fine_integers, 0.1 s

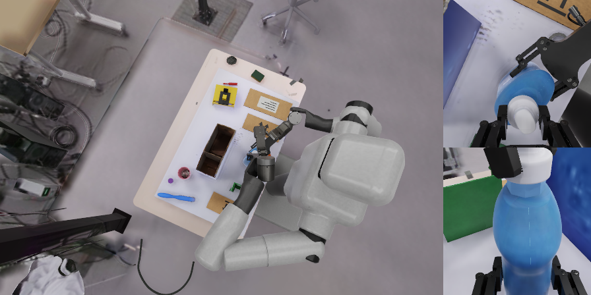R 237 -44 85, 40 88 -26, 91 -41 0, 47. L 244 -26 194, 14 -31 -94, -90 -44 1, 33. Camera 313 192 1240, 8 -17 -98, -91 -42 0
23724,-4368,8539,-17391,-11308,-13407,4707,24382,-2581,19375,24808,-15405,4278,3261

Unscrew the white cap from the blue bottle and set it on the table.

23727,-4343,8550,-17386,-11313,-13416,249,24364,-2570,20793,24795,-15447,4326,0
